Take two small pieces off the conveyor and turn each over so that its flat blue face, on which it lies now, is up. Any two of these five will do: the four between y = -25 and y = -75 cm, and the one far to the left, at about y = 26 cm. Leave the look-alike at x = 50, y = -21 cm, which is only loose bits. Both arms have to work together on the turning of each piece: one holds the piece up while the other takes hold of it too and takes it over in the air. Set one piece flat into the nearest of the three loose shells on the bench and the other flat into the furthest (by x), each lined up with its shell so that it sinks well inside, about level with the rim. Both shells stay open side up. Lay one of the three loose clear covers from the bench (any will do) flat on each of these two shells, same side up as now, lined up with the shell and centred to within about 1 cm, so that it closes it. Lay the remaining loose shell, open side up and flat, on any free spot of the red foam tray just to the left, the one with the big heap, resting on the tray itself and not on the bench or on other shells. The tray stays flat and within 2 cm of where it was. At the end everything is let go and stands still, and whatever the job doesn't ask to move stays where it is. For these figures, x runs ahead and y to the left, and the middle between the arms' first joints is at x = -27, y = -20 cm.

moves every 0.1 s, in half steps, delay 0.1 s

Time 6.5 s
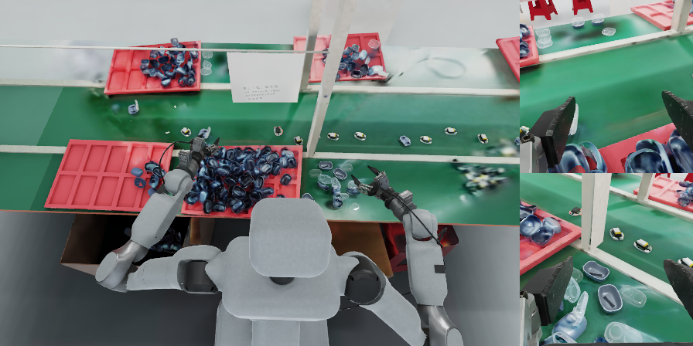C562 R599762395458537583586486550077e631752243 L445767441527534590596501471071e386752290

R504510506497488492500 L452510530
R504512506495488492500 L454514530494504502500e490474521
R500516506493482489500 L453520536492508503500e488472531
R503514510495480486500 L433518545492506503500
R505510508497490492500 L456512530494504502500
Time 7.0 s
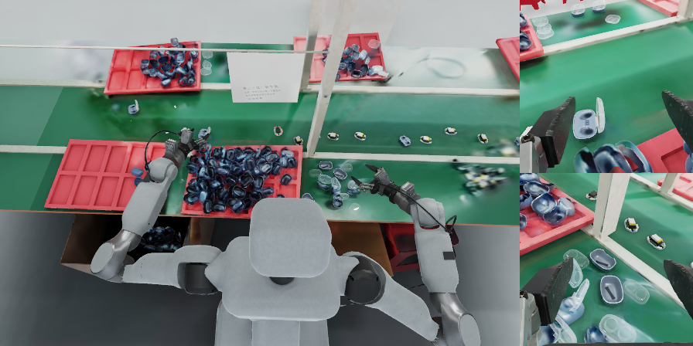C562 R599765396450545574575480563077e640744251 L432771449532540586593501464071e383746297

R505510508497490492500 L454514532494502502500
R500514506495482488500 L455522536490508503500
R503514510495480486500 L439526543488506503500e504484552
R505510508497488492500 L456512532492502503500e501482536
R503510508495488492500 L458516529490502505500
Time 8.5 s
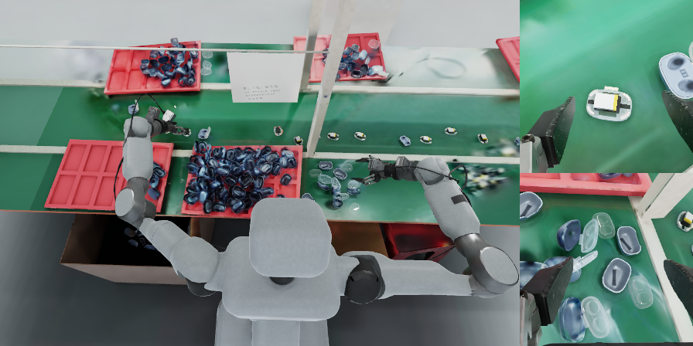C562 R597774402439570537525472593077e653707287 L404796472532577555587500450071e398734341

R505532514492470479500 L491528509483498511500
R505532514492470479500 L494504504494498502500
R503530514492470479500 L490498499
R501528516492468481500
R499528518492468481500
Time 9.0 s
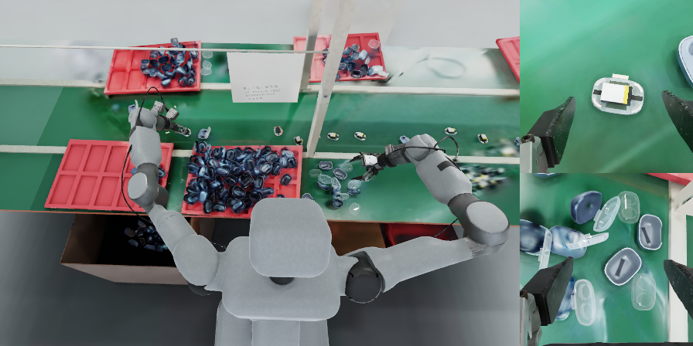C562 R597782405446583515491477597077e647689311 L402801474526585546587500451071e407730352

R502530520494470480500
R502530520496468480500
R500530520494468480500
R498530520494468480500
R498530522496468480500
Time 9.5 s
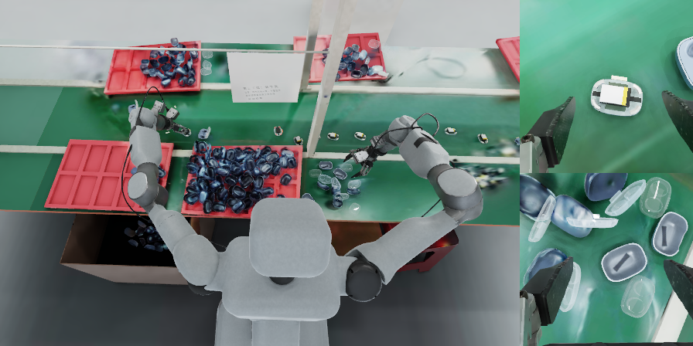C562 R596789410459591496459486590077e635685332 L402801474526585546587500451071e407729352

R498528520497470482500
R495524518497474486500
R497522514497480490500
R501512508500490494500
R501510508500492494500
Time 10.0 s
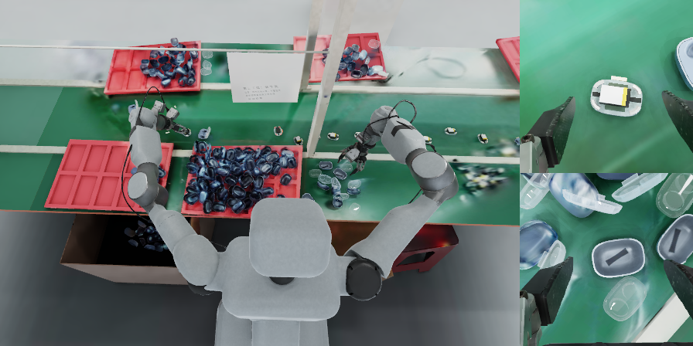C562 R595795414473595485438495578077e624686346 L402801474526585546587500451071e407729352

R499510508500488494500 Le494490496
R497512508498486494500e483516519 Le494490496
R499512508498488494500 L490504497
R495512510500488494500
R497508508500490494500
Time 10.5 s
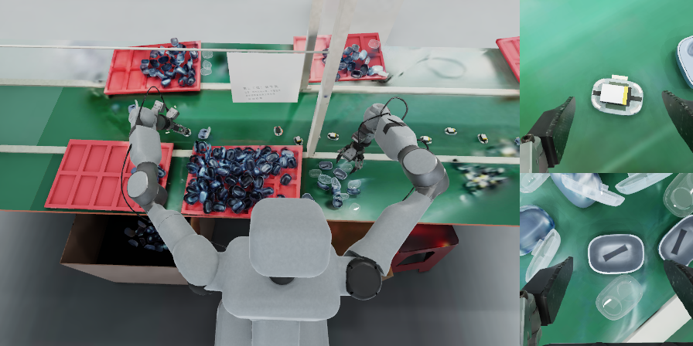C562 R594797415480596482430499571077e620688350 L402801474526585546587500451071e406728352

R500504504
hold
hold
hold
hold
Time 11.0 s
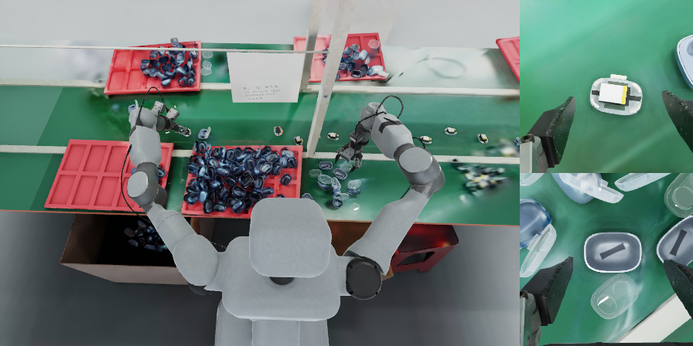C562 R594798416482597481428500569077e618689352 L402801473526585546587500451071e407728352

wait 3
R500518496 L502514504500502500500
R500530494 L502526506
R497532490 L502532502500502500500
R499526492 L500528500
R500520494 L500524498
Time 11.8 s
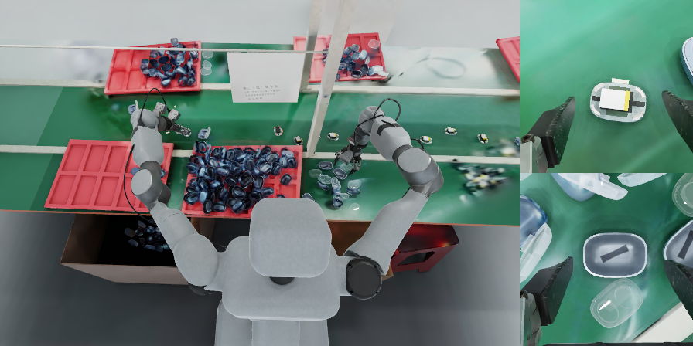C562 R594803416483597481428500569077e618690352 L403804475527584547586500449071e409729354

R500516496 L502518500
R500516498 L502518500
R500516498e510518497 L502520498
R498516498e510518497 L502520498
R494514500 L502522498e523500516
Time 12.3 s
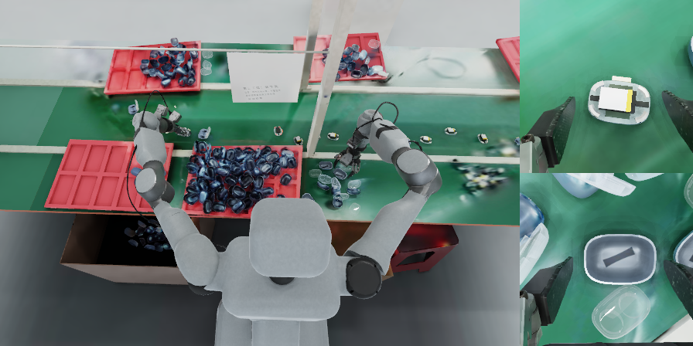C562 R594807415483597481427501569077e619693352 L403808476527584547586500450071e412730356

R498508500 L500516498e519498513
L498508498e513498509
hold
hold
hold
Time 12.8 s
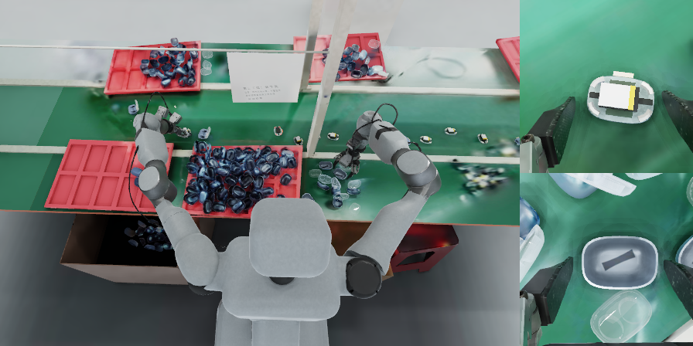C562 R594808415483597481428501569077e619695352 L403810475527584546586500450071e414730357

hold
hold
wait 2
R498500500500500502470 L500500500500502500469
R498500500500500502470 L500500500500502500469
R500500500500500500480 L498500498500500500479
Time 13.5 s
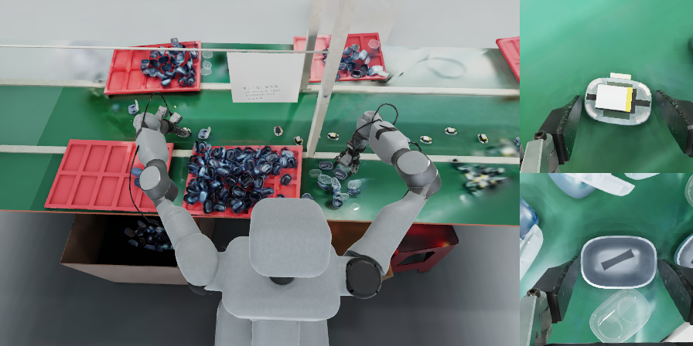C562 R594808415482597481428500569065e619695352 L403810475527584546586500449057e415730358

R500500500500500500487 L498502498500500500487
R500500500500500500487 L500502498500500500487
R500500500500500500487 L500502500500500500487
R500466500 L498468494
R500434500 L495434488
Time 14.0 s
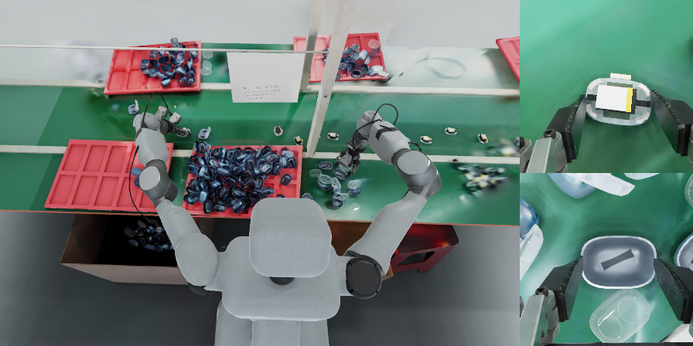C562 R594808414482597481428501569062e620693351 L403810475527585546586500449053e413730356

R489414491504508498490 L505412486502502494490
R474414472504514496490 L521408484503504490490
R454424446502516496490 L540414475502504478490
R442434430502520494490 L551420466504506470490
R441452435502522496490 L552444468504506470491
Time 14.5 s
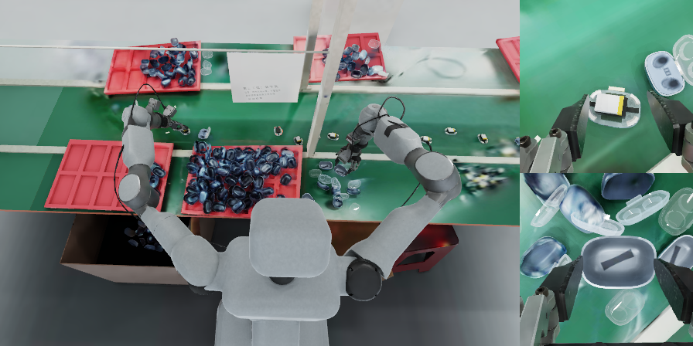C562 R588789408484597485438502578062e625682343 L407789469538580546585489449045e401726347

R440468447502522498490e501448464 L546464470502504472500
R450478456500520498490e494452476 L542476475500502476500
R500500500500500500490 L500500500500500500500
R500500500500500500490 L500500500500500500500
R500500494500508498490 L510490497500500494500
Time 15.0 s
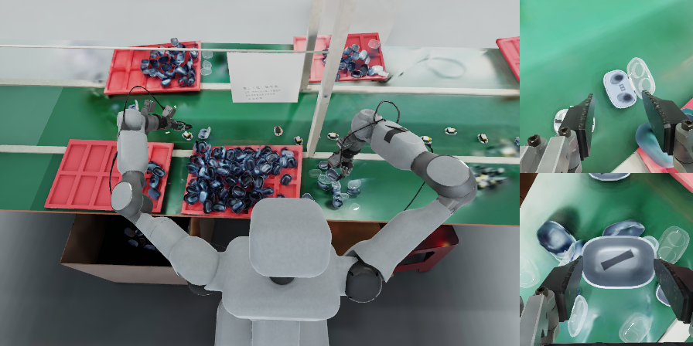C562 R579783399483598488449502586062e627673336 L415783465551573546581477447040e396727342

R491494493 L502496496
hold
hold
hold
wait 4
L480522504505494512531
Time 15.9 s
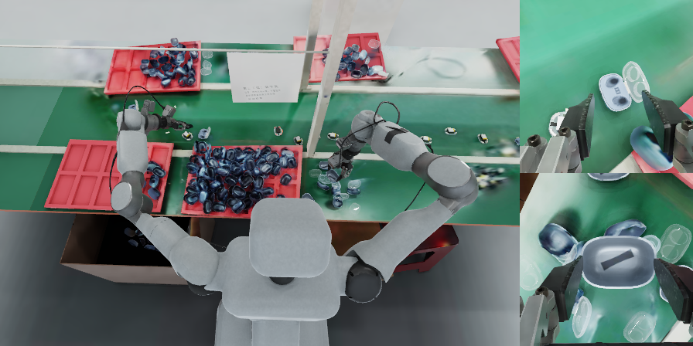C562 R578783399483598488450502587062e627672335 L415782464552572546581475447040e396728341

L462542507510490521531
L476536498505494514521
L488532499501498512506
L483534507499496516500
L482536505499496516500
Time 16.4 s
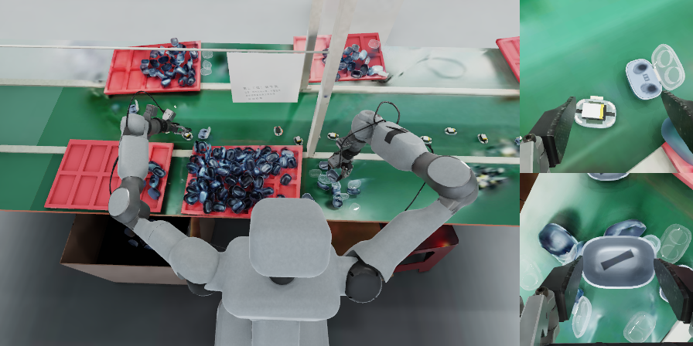C562 R578783399483598488450502587062e627672335 L408789466539576552586489451070e394730337

L492528501499498510500e498492500
L494524500495498508500e501486508
L488522501495500512500
L492516505497500510500
L494516502496498506500
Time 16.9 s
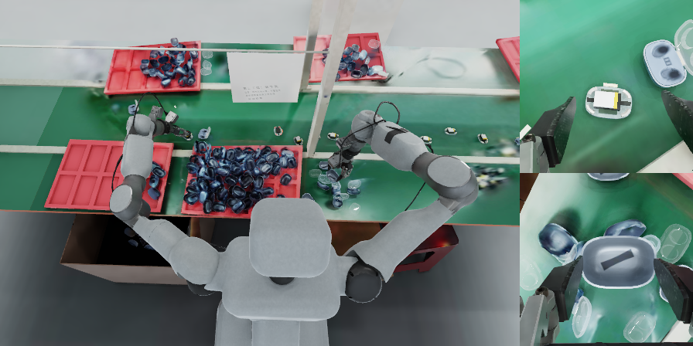C562 R578783399483598488450502587062e627672335 L406796467531581550588496452070e395729339

L494514504496498506500
L492514503495498508500
L494514502495500508500e507484513
L496508504e503484508
L492504501
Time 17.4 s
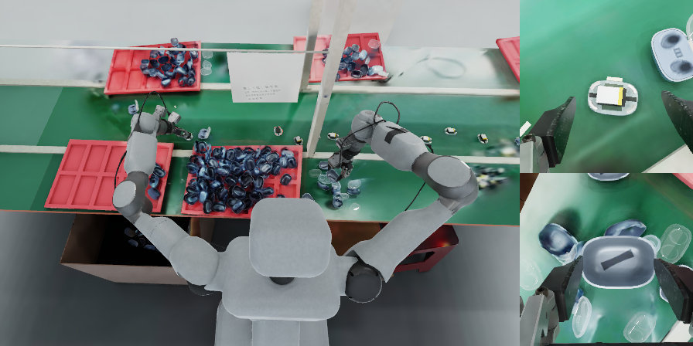C562 R578783399483598488450502587062e627672335 L406799467526585547588499453070e396728342

L494500500
hold
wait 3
L498518504502498500500
L500532506502496500500
L506540502
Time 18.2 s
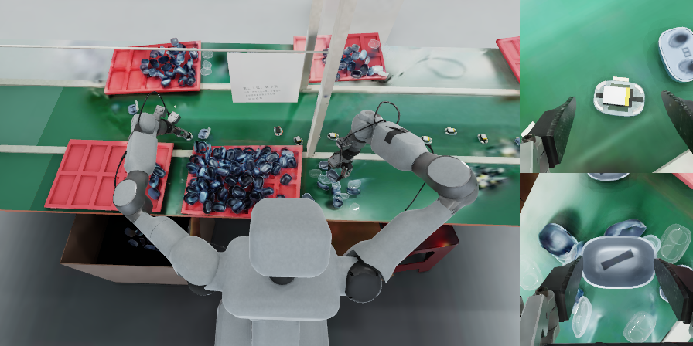C562 R578783399483598488450502587062e627672335 L404801468524584548589501454070e397727342

L508530503
L504522504
L502518502
L502518502
L504518502e505492508
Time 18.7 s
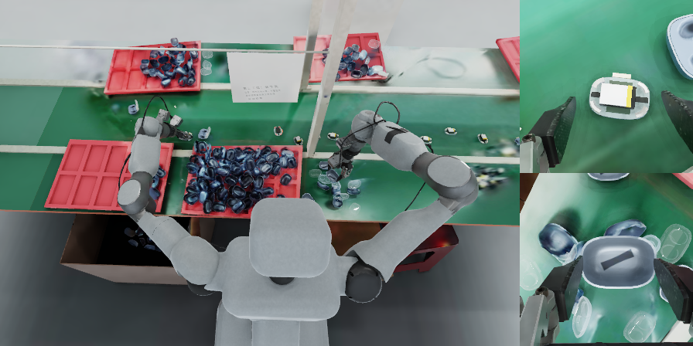C562 R578783399483598488450502587062e627672335 L405807469524584548589501454070e399730343

L504518502e505492508
L496518500
L500510502
L502506500
L502504498
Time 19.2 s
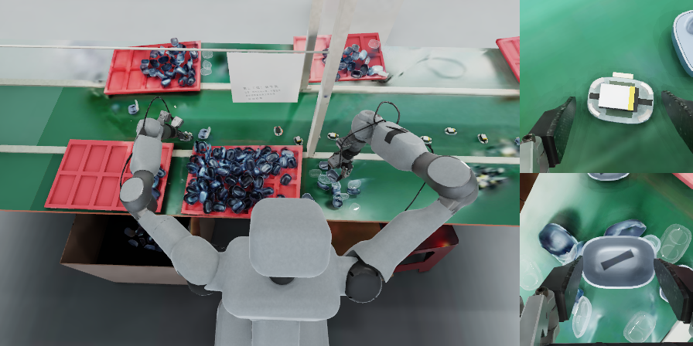C562 R578783399483598488450502587062e627672335 L406810470524584548589500454070e400729345

L502504498
L502504498
hold
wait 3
L500500500500498500469
L500500500500498500469
